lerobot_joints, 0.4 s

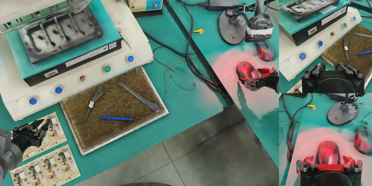R joints -30 21 -37 77 62 -17 -16, 540 -428 43, 59 26 -76, 41 -91 0, 87. L joints 48 14 47 -129 -76 -6 -16, 340 321 143, 65 -24 -72, -35 -94 -1, 23. Camera 88 16 1037, 36 -1 -93, -3 -100 0
{"right_j1.pos": -30.4, "right_j2.pos": 21.2, "right_j3.pos": -37.3, "right_j4.pos": 77.5, "right_j5.pos": 62.5, "right_j6.pos": -17.1, "right_j7.pos": -15.5, "right_grip.pos": 85, "left_j1.pos": 47.5, "left_j2.pos": 13.7, "left_j3.pos": 47.0, "left_j4.pos": -129.3, "left_j5.pos": -75.7, "left_j6.pos": -5.5, "left_j7.pos": -16.2, "left_grip.pos": 23}

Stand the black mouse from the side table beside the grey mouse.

{"right_j1.pos": -30.4, "right_j2.pos": 19.7, "right_j3.pos": -37.1, "right_j4.pos": 79.2, "right_j5.pos": 62.7, "right_j6.pos": -17.3, "right_j7.pos": -15.9, "right_grip.pos": 86, "left_j1.pos": 47.5, "left_j2.pos": 13.7, "left_j3.pos": 47.0, "left_j4.pos": -129.3, "left_j5.pos": -75.7, "left_j6.pos": -5.5, "left_j7.pos": -16.2, "left_grip.pos": 22}
